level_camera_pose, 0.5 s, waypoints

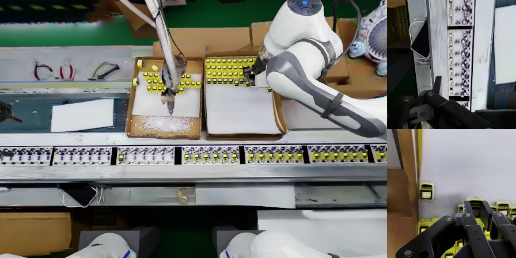R 223 697 393, -2 100 3, -100 -2 -6, 17. L -486 561 147, 0 100 0, 0 0 100, 88. Camera 762, 0 96 29, 100 1 0
R556674348498600503400498494017 L378640287500600500500500600088

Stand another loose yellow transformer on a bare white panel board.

R518672313500600500400500496000
